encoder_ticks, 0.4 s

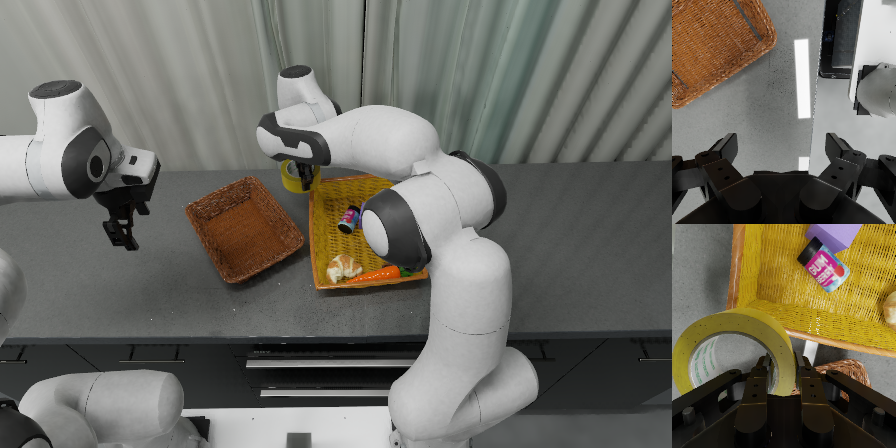R joints 14 20 12 -97 -4 117 58, 590 -22 162, 0 1 -100, -97 -25 0, 20. L joints 1 -42 -1 -141 0 99 45, 330 304 304, -1 1 -100, -100 -1 1, 85. Camera -218 -88 982, 62 -1 -78, -4 -100 -1
2210,2278,2188,939,2001,3382,2713,20,2059,1574,2041,447,2051,3172,2563,85

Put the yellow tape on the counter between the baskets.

2240,2389,2183,1095,1975,3331,2741,0,2059,1574,2041,447,2051,3172,2563,85
